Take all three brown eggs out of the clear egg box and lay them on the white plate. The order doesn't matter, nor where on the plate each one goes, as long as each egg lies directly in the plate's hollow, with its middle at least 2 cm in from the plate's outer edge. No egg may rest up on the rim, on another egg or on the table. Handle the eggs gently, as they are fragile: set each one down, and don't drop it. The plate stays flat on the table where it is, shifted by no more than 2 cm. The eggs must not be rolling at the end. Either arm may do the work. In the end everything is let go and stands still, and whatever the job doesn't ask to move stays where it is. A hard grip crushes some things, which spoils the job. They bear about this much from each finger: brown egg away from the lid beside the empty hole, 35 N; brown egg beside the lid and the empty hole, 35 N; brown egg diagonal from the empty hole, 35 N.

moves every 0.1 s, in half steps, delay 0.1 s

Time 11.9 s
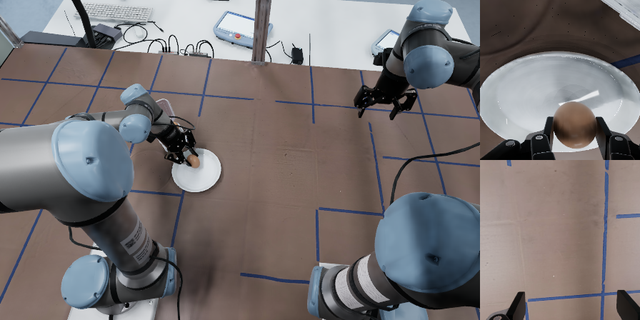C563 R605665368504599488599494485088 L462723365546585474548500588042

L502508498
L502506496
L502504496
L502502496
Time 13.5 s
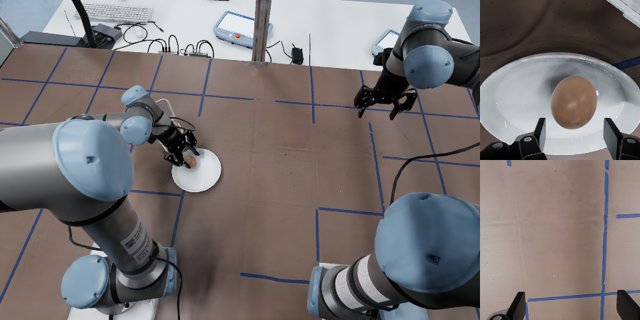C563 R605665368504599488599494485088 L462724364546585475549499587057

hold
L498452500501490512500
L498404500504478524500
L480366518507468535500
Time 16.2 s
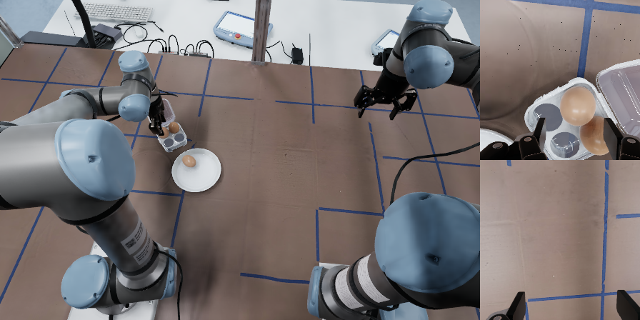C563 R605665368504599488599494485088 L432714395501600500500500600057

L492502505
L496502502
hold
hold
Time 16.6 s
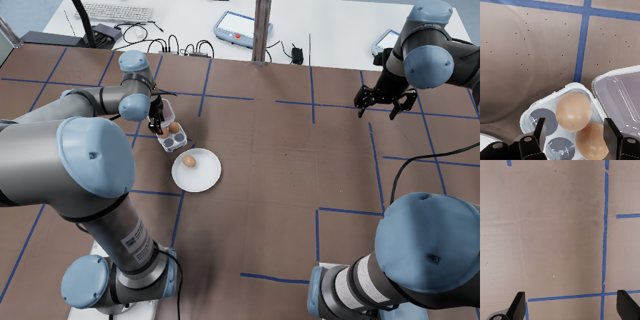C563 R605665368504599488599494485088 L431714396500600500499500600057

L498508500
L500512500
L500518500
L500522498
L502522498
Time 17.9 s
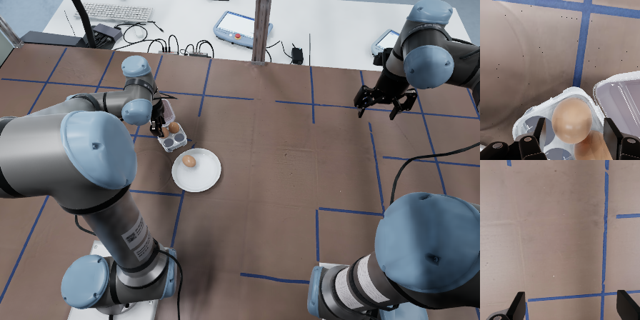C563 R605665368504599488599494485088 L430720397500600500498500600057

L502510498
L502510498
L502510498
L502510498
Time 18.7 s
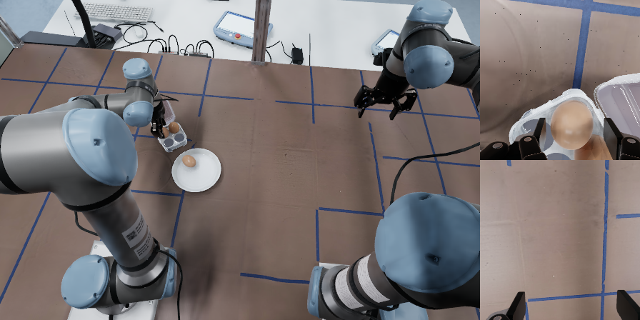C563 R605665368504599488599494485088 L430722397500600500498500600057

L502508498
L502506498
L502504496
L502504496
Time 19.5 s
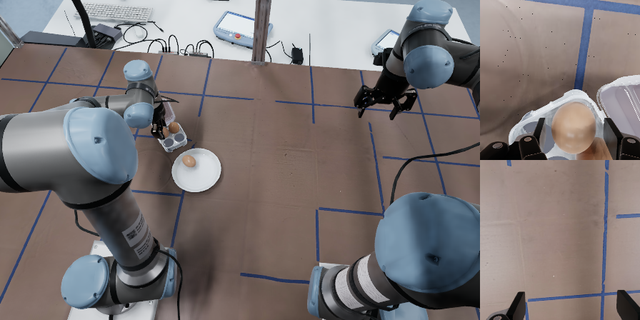C563 R605665368504599488599494485088 L430723396500600500498500600057

hold
L500498500500500500482
L500498500500500500483
L500498500500500500484
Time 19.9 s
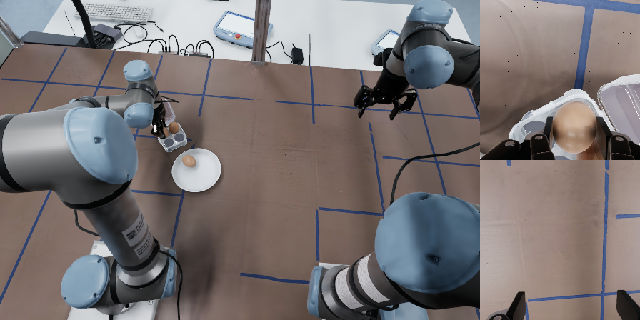C563 R605665368504599488599494485088 L431723396500600500498500600043

L500498500500500500484
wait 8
L500452500
L500404500
L514364479497510486490
L530342455496518474490
L528374457496518474490
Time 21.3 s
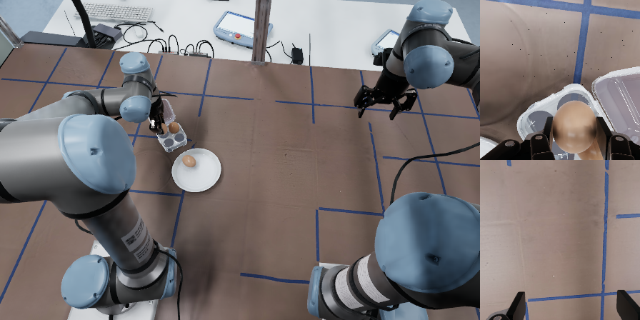C563 R605665368504599488599494485088 L431714396501600500500500600043

L521412464496514480490
L512450477499508488490
L507476487499504494490
L501488494
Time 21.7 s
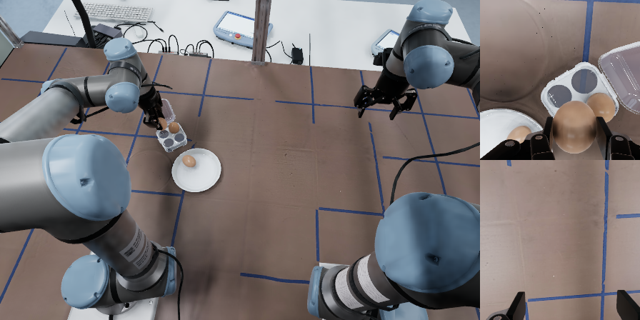C563 R605665368504599488599494485088 L434701391510599498506502600043

L500496498
hold
hold
hold
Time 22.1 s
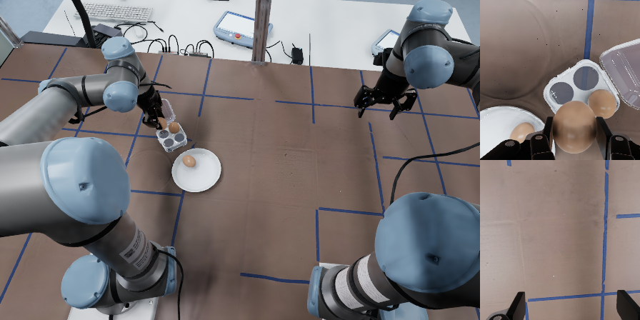C563 R605665368504599488599494485088 L434700391511599498507501600043

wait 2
L512508481497504494490
L546526430492516481490
L589548359487532463490
L631562291485544443490
L614552319487538451490
L628550295489540443490
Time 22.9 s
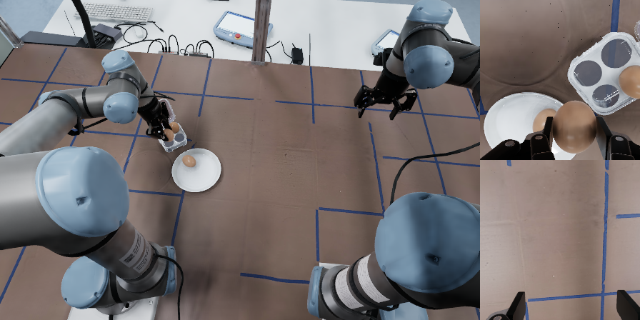C563 R605665368504599488599494485088 L443705377523597491518504598043

L626542300493536442490
L610534325495530450490
L581522372497522462490
L551514419498512476490
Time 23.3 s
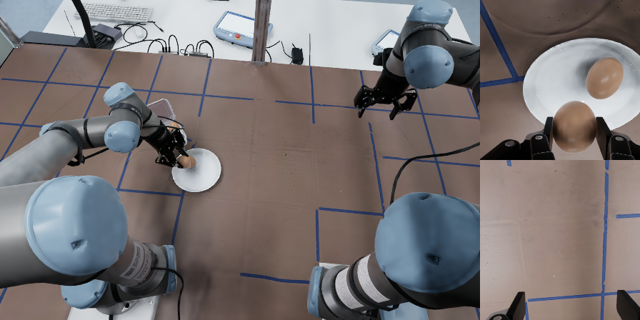C563 R605665368504599488599494485088 L457710354543589483533502594043

L528506455499506488490
L514504477499502494490
L507502487
L503500494
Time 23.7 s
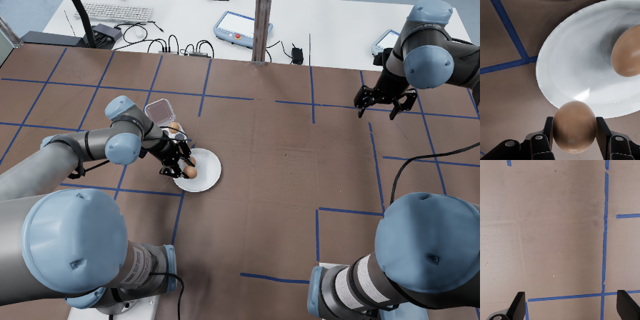C563 R605665368504599488599494485088 L462712347548585481537500593043

hold
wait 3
L500510500
L500518500
L500526500
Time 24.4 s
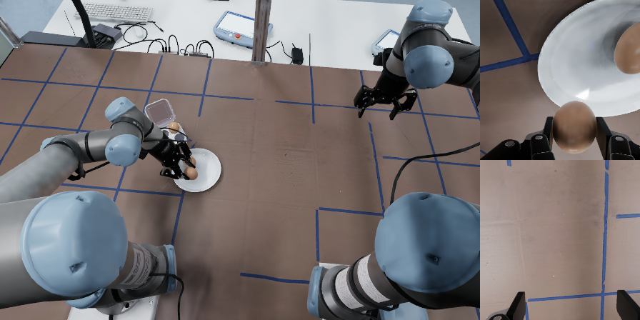C563 R605665368504599488599494485088 L462712346549585481537500593043

L500530500
L502532500
L502530500
L502528500
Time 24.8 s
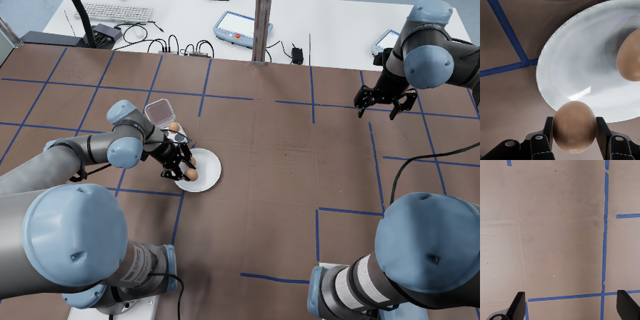C563 R605665368504599488599494485088 L462715346549585481537500593043

L502524500
L502522500
L502520500
L502518500
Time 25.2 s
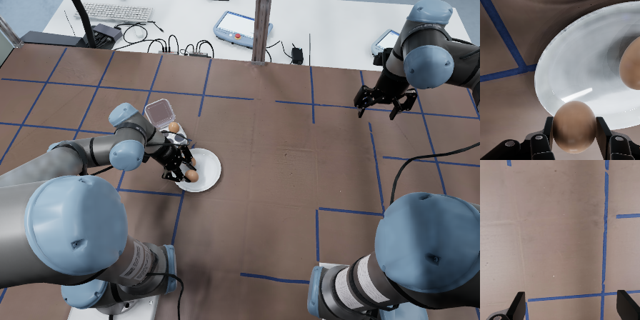C563 R605665368504599488599494485088 L463718346549585481537500593043

L502518498
L502516498
L502514498
L502512500
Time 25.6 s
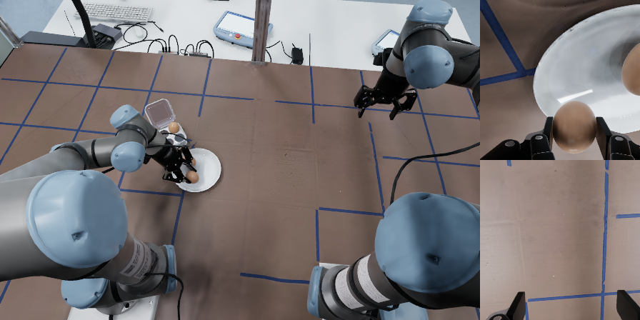C563 R605665368504599488599494485088 L463720346549585481537500593043

L502512500
L502512500
L502510500
L502510500
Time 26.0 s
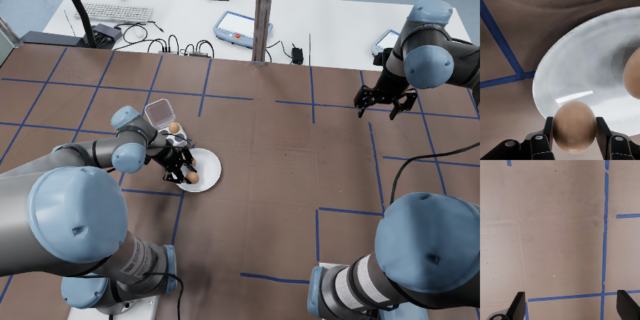C563 R605665368504599488599494485088 L463721346549585481537500593043

L502510500
L502510500
L502510498
L502510498
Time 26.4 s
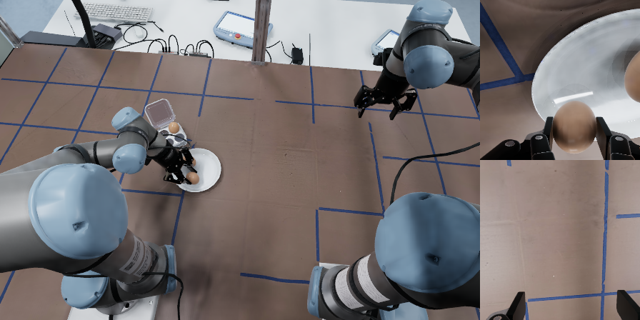C563 R605665368504599488599494485088 L463722346549585481537500593043

L502510498
L502510500
L502508500
L502506500
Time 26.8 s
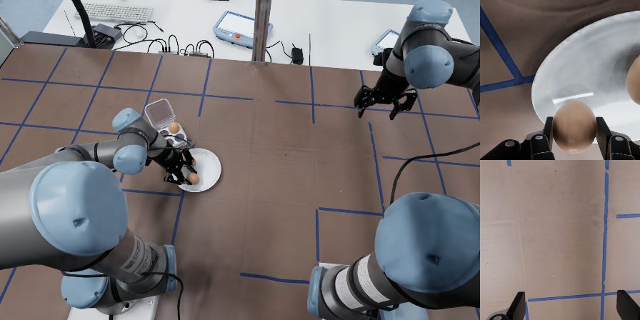C563 R605665368504599488599494485088 L463723346549585481537500593043

L502504500
hold
hold
L502500500500502500514
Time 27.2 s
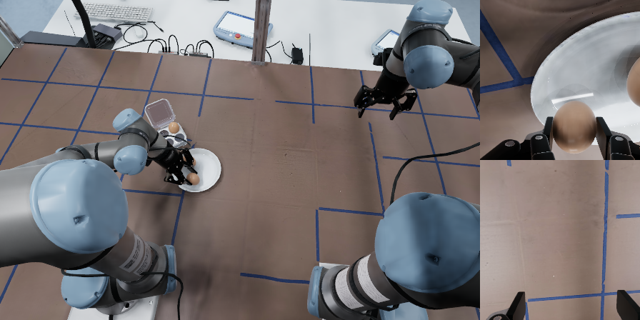C563 R605665368504599488599494485088 L463724346549585481537500593043

L500500500500502500514
L500500500500500500514
L500498500500500500514
L498498500500500500512
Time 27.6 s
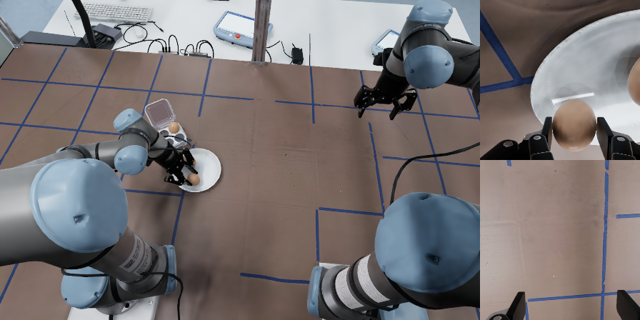C563 R605665368504599488599494485088 L463724346549585481537500593051

hold
hold
hold
hold
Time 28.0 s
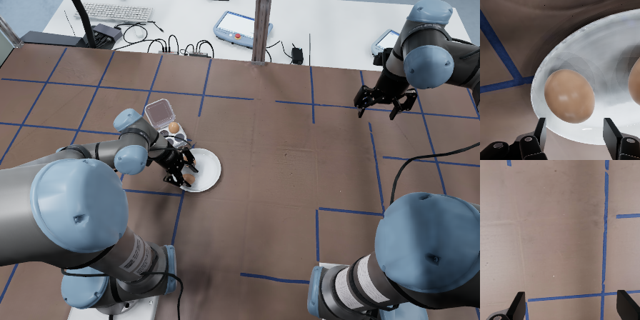C563 R605665368504599488599494485088 L463724346549585480537500593057

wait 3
L500452500507510511500
L500404500514518523500
L490366525521528532500
L480342548526532538500
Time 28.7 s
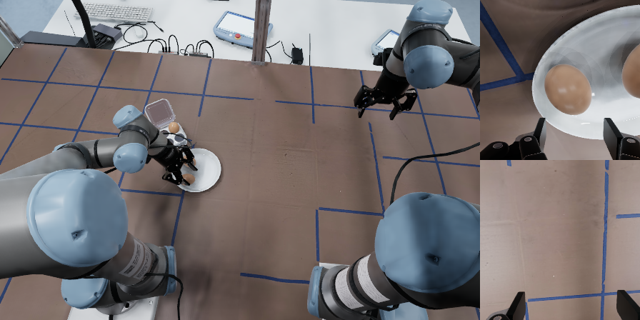C563 R605665368504599488599494485088 L462719347545587481540499592057

L482374546521526530500
L487412535514518521500
L494448521509512513500
L497474510505506508500
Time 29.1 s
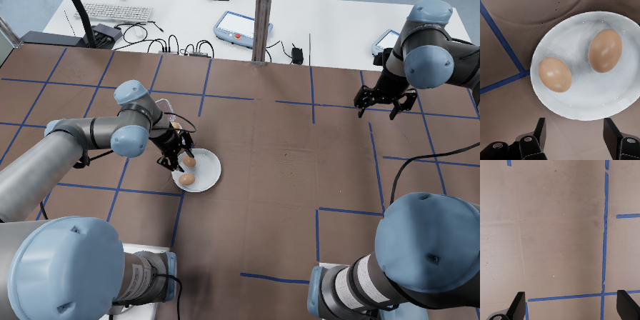C563 R605665368504599488599494485088 L460704352531594485550497586057

L500488504
L500496500
L502498500
hold
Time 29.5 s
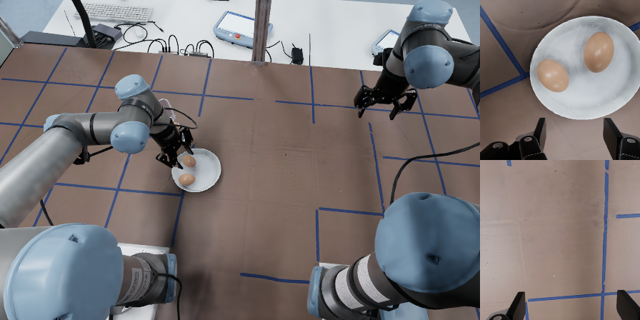C563 R605665368504599488599494485088 L460701353528595486552497585057

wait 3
L490506521502502502500
L467516579509510509500
L436532659516522523500
L405552734525532534500
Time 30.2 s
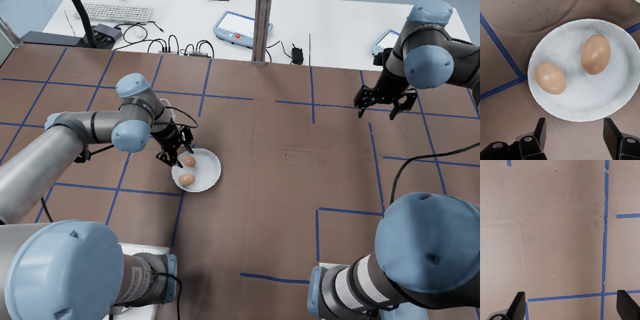C563 R605665368504599488599494485088 L459702356527595487553497584057

L418546704521528530500
L409560729523530536500
L412568723521528536500
L422564696519524532500
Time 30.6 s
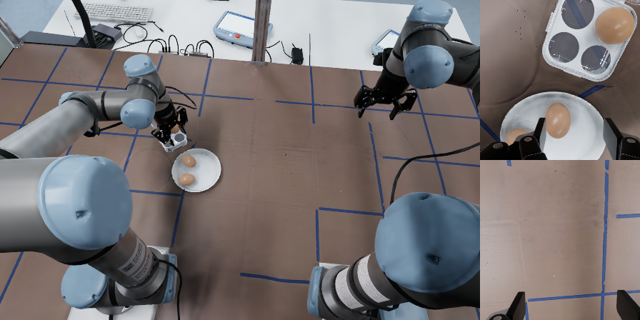C563 R605665368504599488599494485088 L449707381513599494564497577057

L443548644514518523500
L464532590507512515500
L480518548505506508500
L490510523
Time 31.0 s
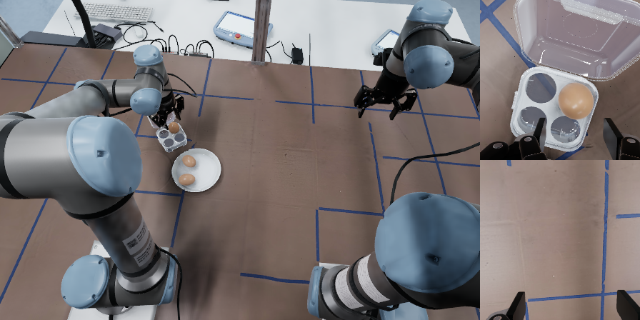C563 R605665368504599488599494485088 L441713400502600499570499572057

L495506511
L496502504
L498502502
hold
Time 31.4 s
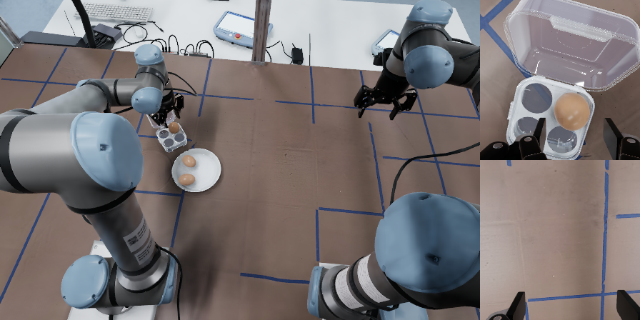C563 R605665368504599488599494485088 L440714403500600500570500571057

hold
L500506498
L500512498
L500518498
L500522498
L500522498
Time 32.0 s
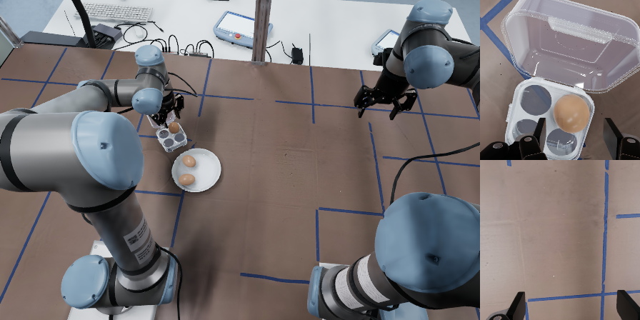C563 R605665368504599488599494485088 L440715403500600500571499571057

L500522498
L500520498
L500518498
L500516496
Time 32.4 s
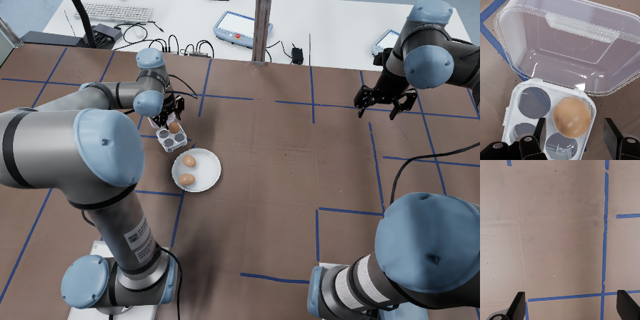C563 R605665368504599488599494485088 L440718403500600500571499571057

L500514496
L500514496
L500512498
L500512498
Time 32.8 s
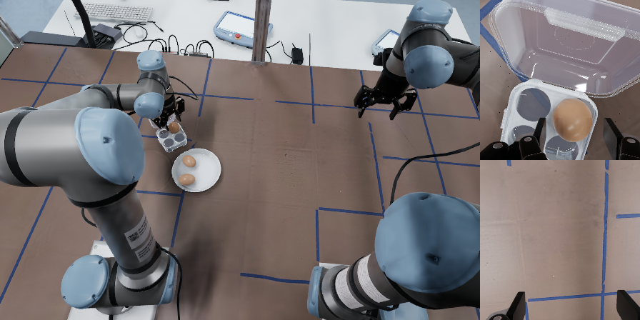C563 R605665368504599488599494485088 L440720403500600500571499571057

L500510498
L500510498
L500510498
L500510498
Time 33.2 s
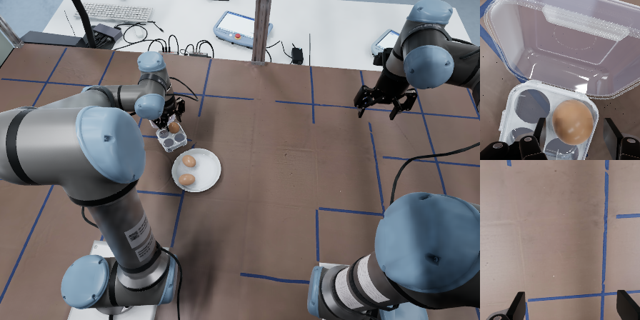C563 R605665368504599488599494485088 L440721403500600500571499571057

L500510498
L500510496
L500510496
L500510496
